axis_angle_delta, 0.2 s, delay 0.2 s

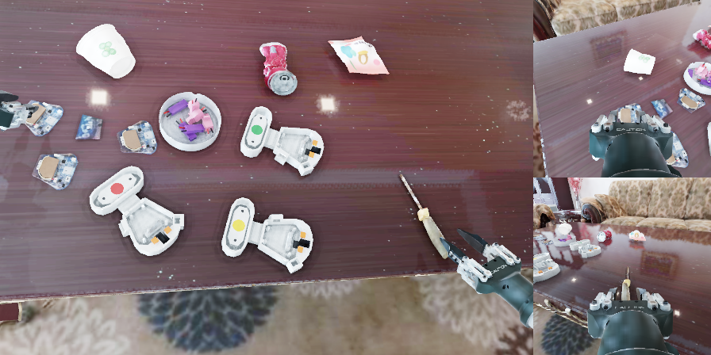R 411 -329 48, 82 33 -48, 37 -93 -1, 42. L 678 418 54, 56 -33 -76, -51 -86 0, 39. Camera 156 200 866, 41 -21 -89, -10 -98 19

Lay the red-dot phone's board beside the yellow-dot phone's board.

right position: -0.9 -0.1 2.7; rotation: 0.68 -0.42 0.59 0.4; gripper: 4.2
left position: -0.4 0.3 2.8; rotation: 0.57 -0.50 -0.65 0.1; gripper: 4.0
